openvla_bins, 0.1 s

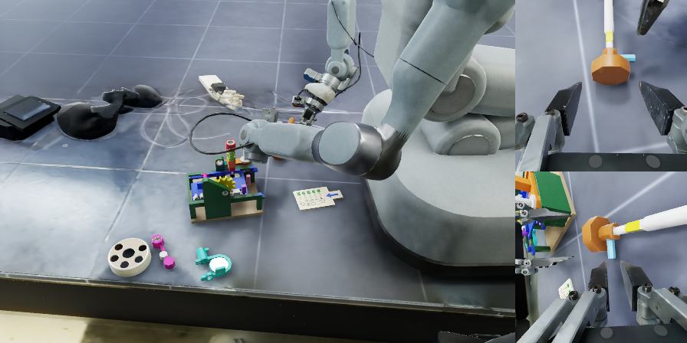R 126 -105 1380, -52 86 -4, 17 14 97, 16. L 60 -64 1319, 18 6 98, 97 17 -19, 60. Camera 873, 0 -76 -65

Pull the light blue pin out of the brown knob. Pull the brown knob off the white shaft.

126 131 127 128 128 128 38 129 129 132 128 128 128 151
